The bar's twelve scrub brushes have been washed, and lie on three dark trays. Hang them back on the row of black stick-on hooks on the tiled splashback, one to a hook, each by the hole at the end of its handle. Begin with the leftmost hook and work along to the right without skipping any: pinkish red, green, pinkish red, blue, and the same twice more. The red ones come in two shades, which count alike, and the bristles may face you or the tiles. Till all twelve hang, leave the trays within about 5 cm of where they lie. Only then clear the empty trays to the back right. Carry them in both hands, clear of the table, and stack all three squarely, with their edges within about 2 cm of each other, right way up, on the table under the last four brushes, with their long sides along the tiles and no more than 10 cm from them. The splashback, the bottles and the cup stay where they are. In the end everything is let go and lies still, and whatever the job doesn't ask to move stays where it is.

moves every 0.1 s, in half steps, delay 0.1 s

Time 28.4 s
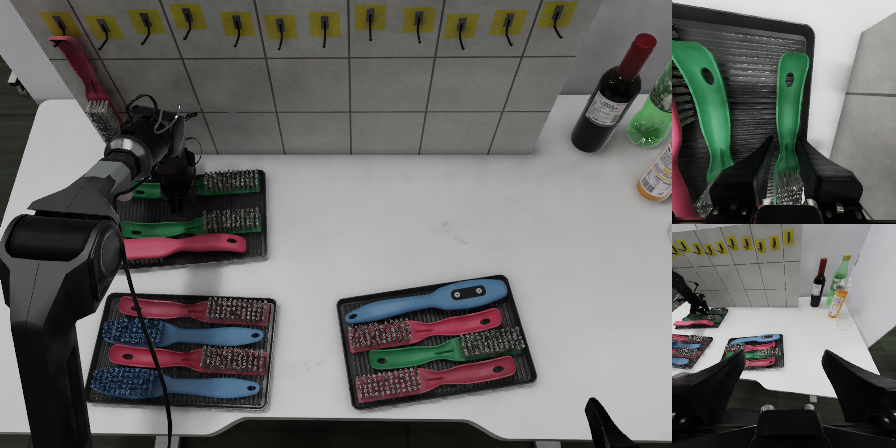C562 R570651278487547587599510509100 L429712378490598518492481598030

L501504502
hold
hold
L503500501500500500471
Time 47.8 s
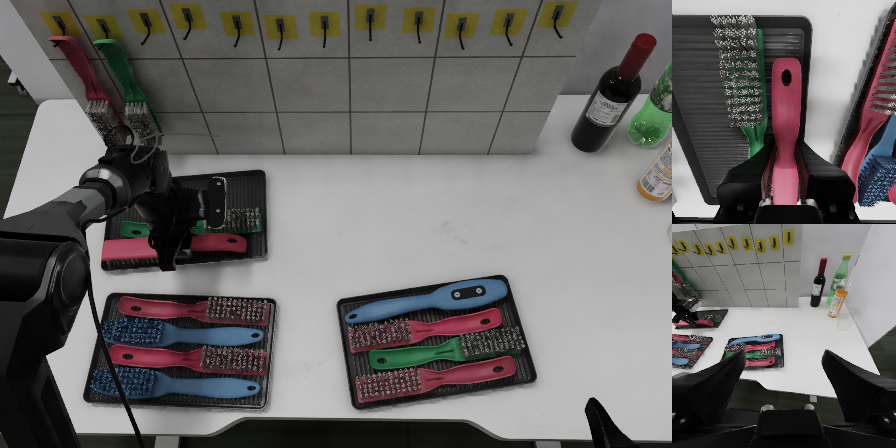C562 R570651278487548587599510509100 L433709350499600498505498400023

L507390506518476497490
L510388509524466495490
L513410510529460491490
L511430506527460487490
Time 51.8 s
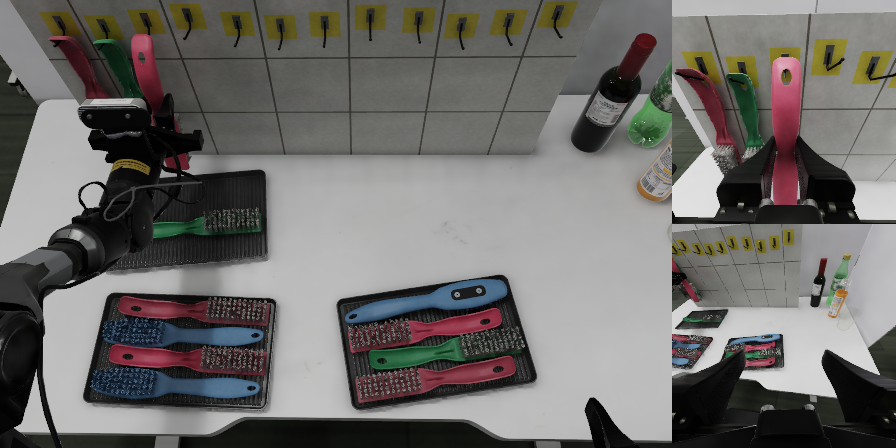C562 R570651278487548587599510509100 L434659384502520598600503497022

L504476511508500499490
L504478511508500499490
L504480509507502497490
L503480507507502497490
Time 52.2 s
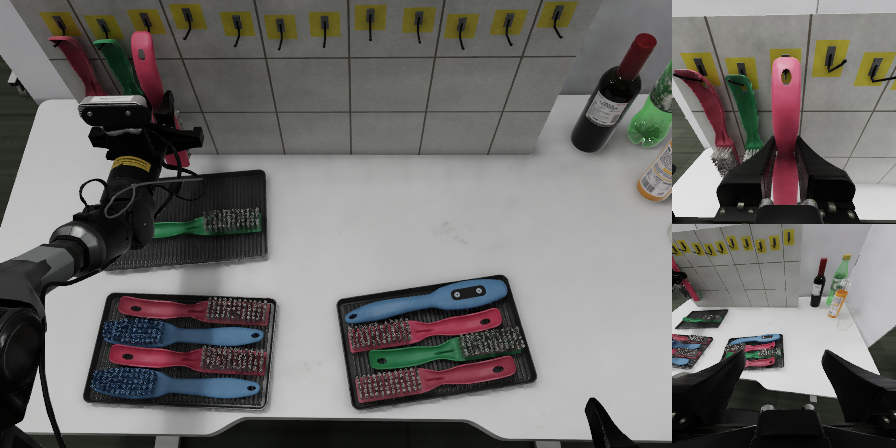C562 R570651278487548587599510509100 L434658385502519598600503498022

L504478505507500497490
L504476505507500497490
L504476505507500497490
L504480505507500497490
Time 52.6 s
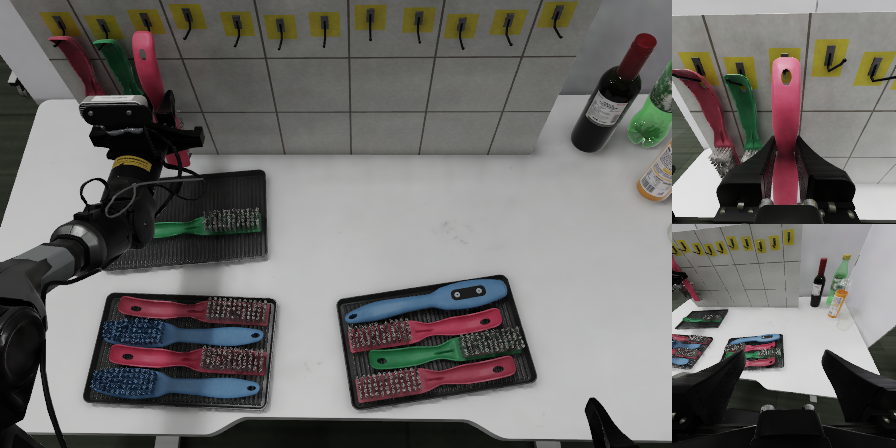C562 R570651278487548587599510509100 L434658385502519598600503497022

L503484503506500498490
L501490502
L500494500
hold
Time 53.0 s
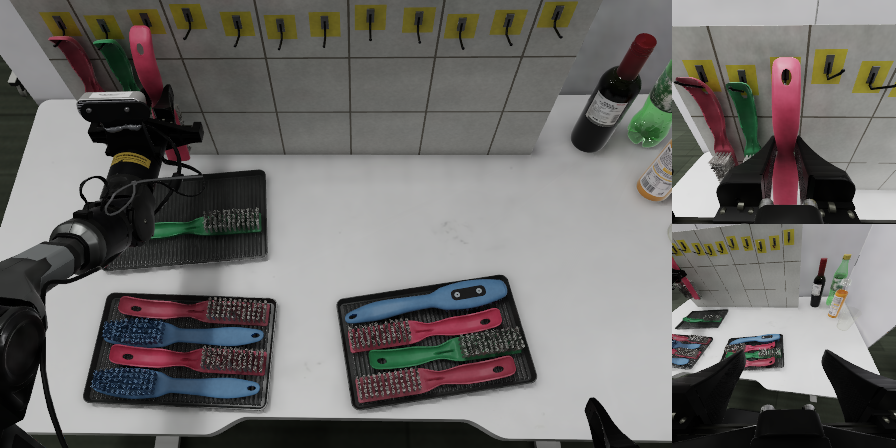C562 R570651278487548587599510509100 L434656386502517599600502498022

hold
L499498503
L498500505
L498502507
L499506509
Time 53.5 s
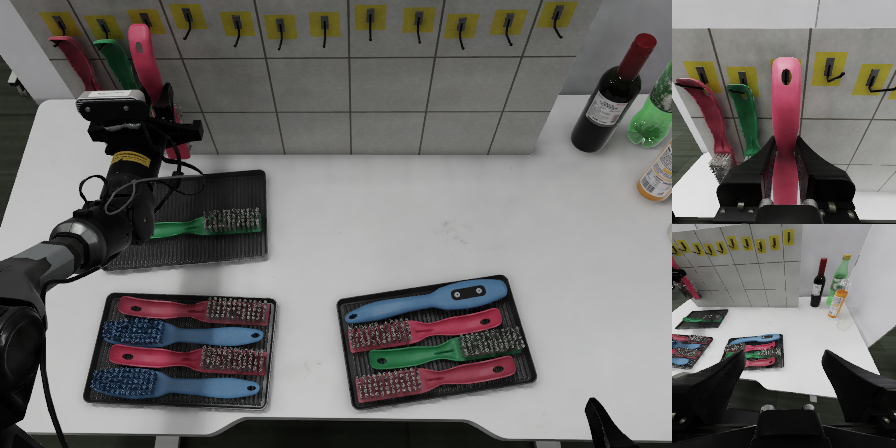C562 R570651278487548587599510509100 L434656386502516599600501498022

L499510509
L499512509
L497512510
L497512510
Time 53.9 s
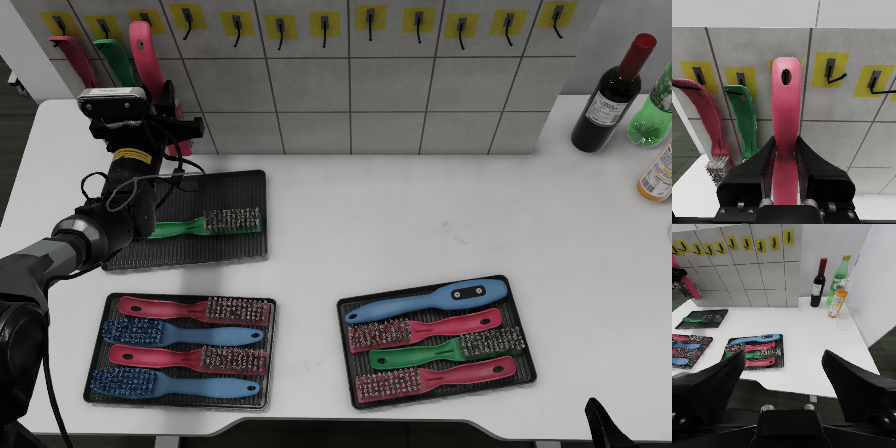C562 R570651278487548587599510509100 L435656387502516599600501498022

L497510510
L497510510
L496510510
L496514512
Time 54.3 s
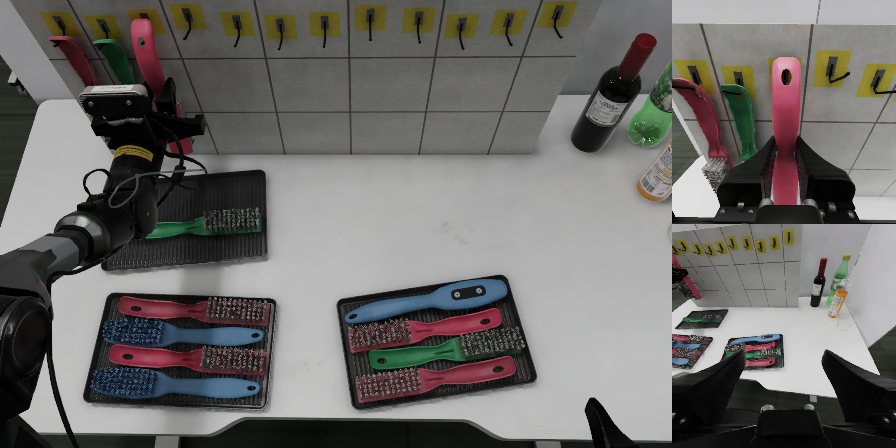C562 R570651278487548587599510509100 L435656389502515599600501498022

L495514515
L498514516
L496512512
L497512510
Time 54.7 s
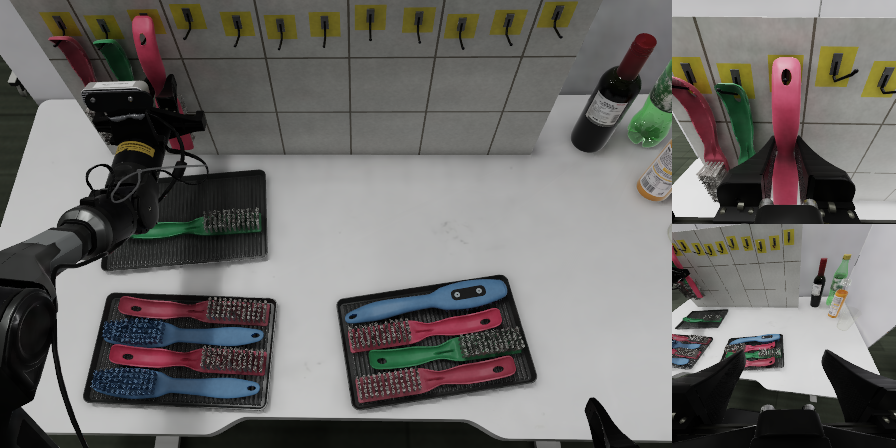C562 R570651278487548587599510509100 L435657391502515599600501498022

L496512506
L497512503
L496512501
L496512501
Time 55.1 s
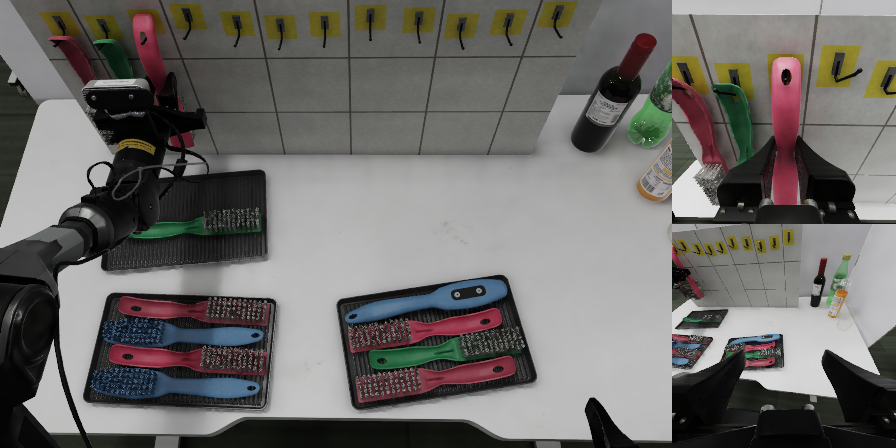C562 R570651278487548587599510509100 L435657391502515599600501498022

L496512501
L498510501
L500506500
L500504500
hold
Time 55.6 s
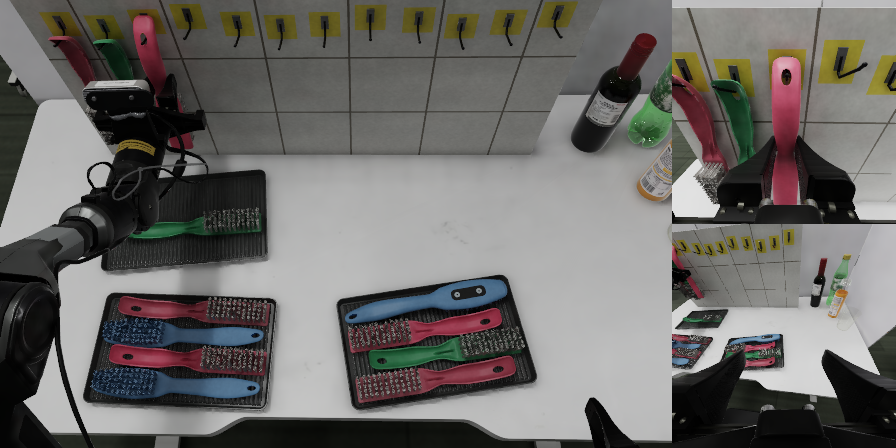C562 R570651278487548587599510509100 L434658392502516599600502498022

hold
L500502500500498500517
L500502500500498500517
L502500499501500502513
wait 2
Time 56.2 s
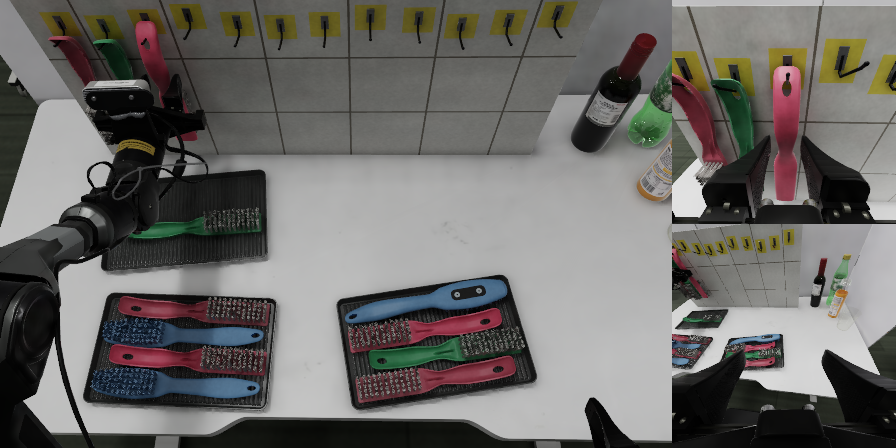C562 R570651278487548587599510509100 L434658392502516599600501498038

hold
hold
L499502477
L498500456
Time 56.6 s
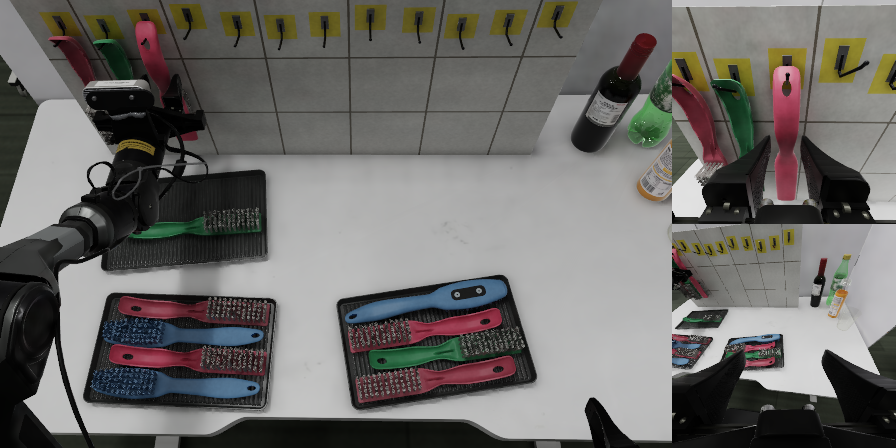C562 R570651278487548587599510509100 L434658392502516599600502498038

L501506431495502504500
L507504420495504509500
L515514419486510519500
L520524421481516527500
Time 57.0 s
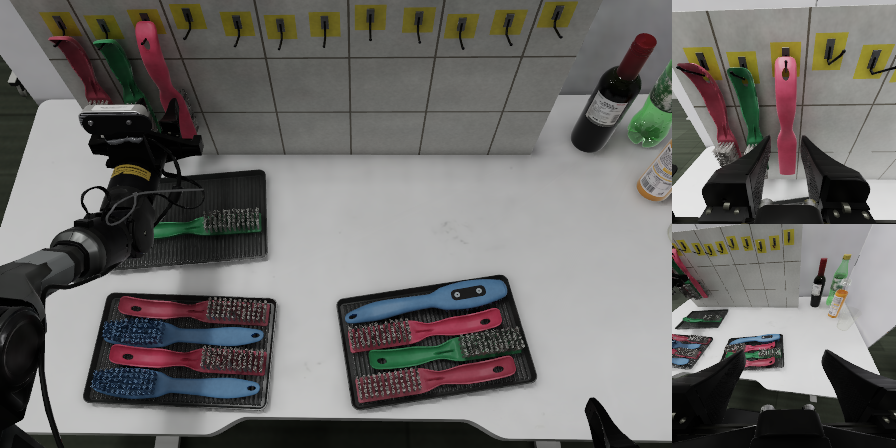C562 R570651278487548587599510509100 L434660381502520598600505497038

L522532425474520532500
L524540426469522536500
L524542426467524537500
L522542425467526537500
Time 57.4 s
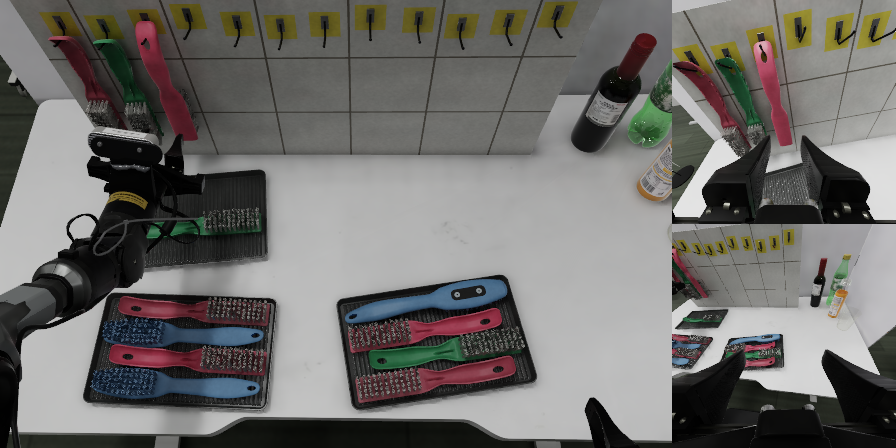C562 R570651278487548587599510509100 L436664370507533594597521486038

L519540422466526535500
L516540421466526535500
L513540419466526535500
L513540418466528533500
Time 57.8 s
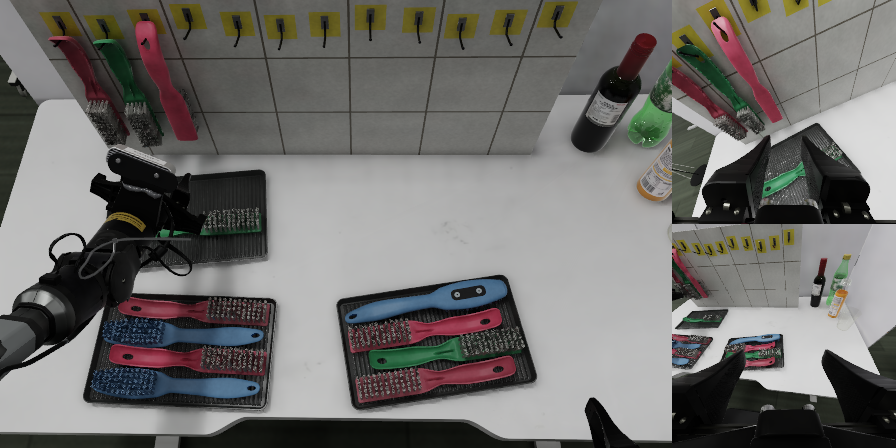C562 R570651278487548587599510509100 L439669358511550586589534469038

L510540416465530531500
L509542415465530531500
L506542416465530531500
L504540417464532529500
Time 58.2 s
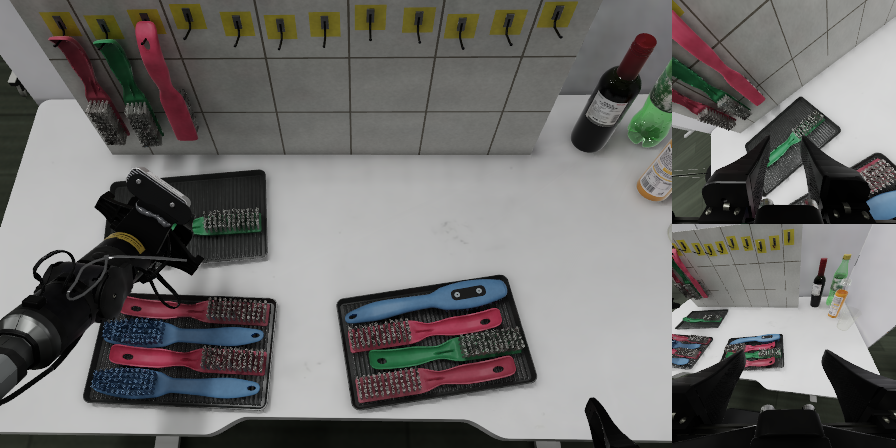C562 R570651278487548587599510509100 L440674346513566574575542449038

L504540417463532527500
L504538417465532525500
L501534416465532525500
L499532416465534525500
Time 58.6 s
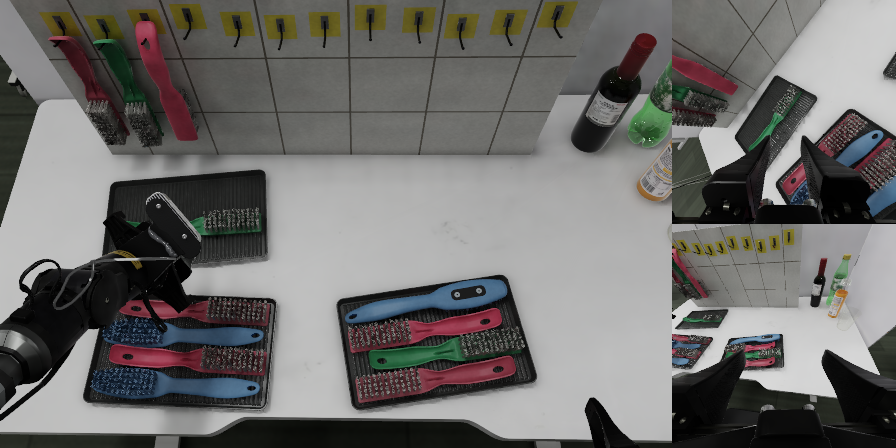C562 R570651278487548587599510509100 L441680334514580558558541430038

L495532416465534525500
L493530417466536524500
L494528419466536524500
L493528417466536524500
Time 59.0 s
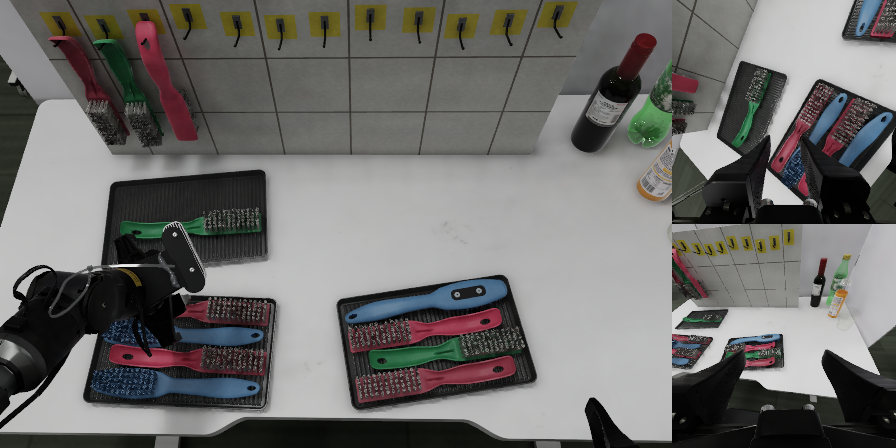C562 R570651278487548587599510509100 L440684322512591540539533414038

L490530416466536522500
L488530416466536522500
L485530413463536521500
L485532413463536521500
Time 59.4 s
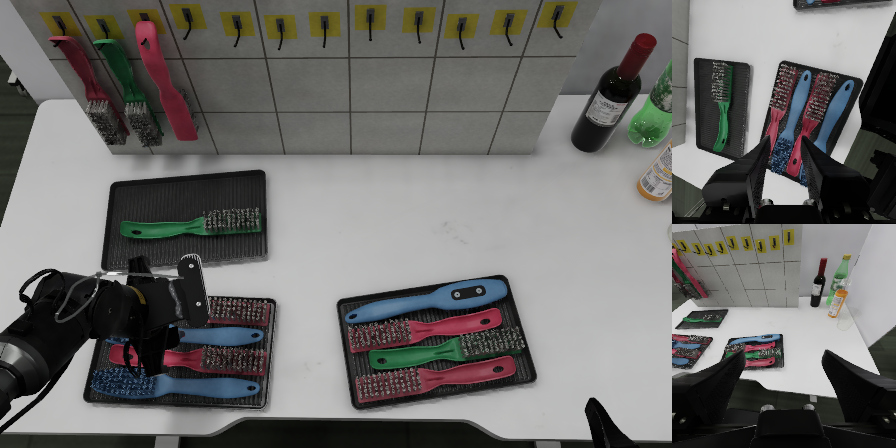C562 R570651278487548587599510509100 L440688312508597523518521404038

L485524435472524515500
L485526439475522514500
L484528444475520514500
L484530444475520514500
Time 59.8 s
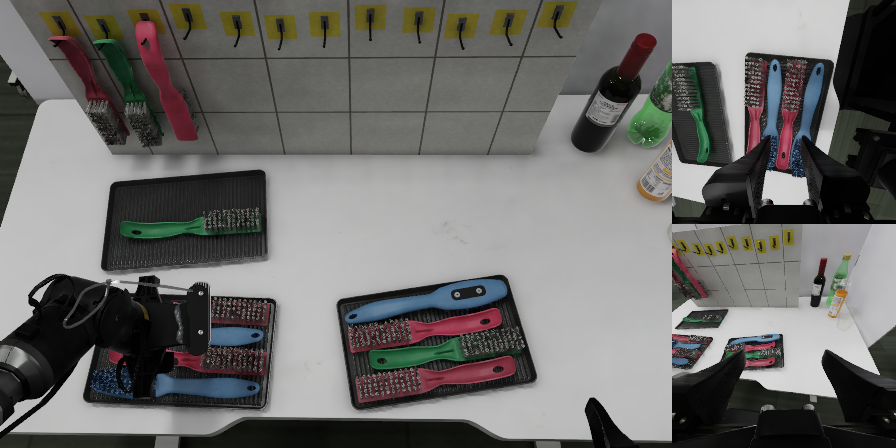C562 R570651278487548587599510509100 L439690304504599511503511401038

L485526450477516513500
L487526462482510509500
L488526470488506507500
L490528476489504504500
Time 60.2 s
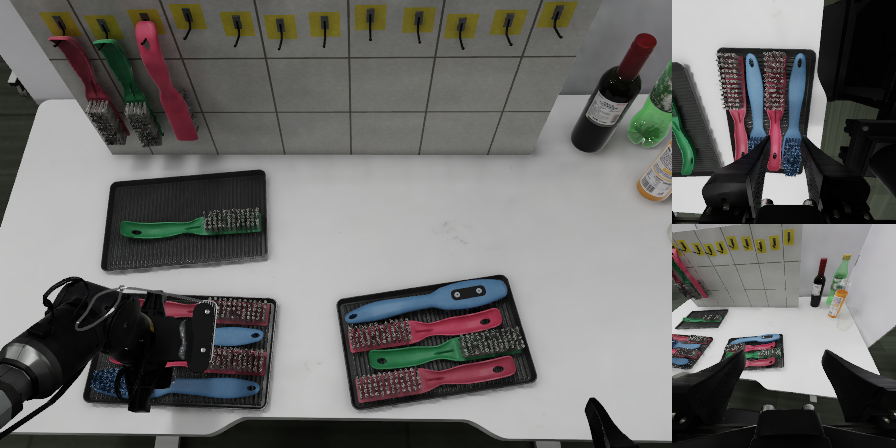C562 R570651278487548587599510509100 L438694299500600503496503400038

L491526482493502505500
L493526488495502504500
L493524488
L493520488494502502500
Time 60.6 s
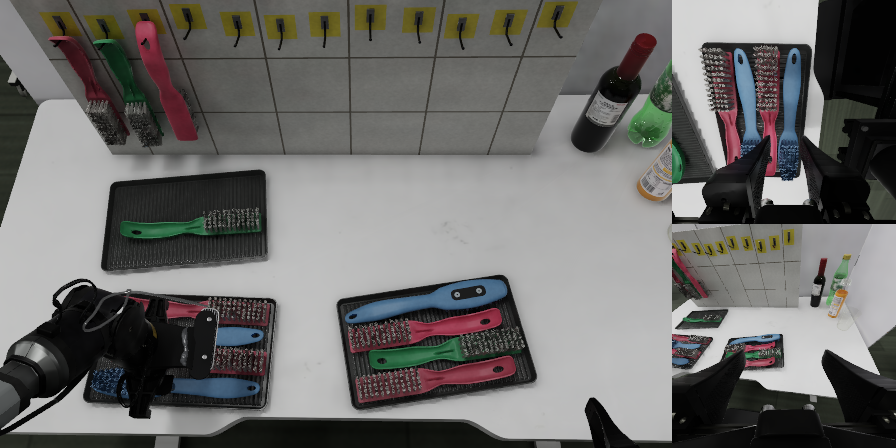C562 R570651278487548587599510509100 L437697298500600501495501400038

L495514487494502502500
L495510487494502502500
L494508485494500502500
L494508485494500502500
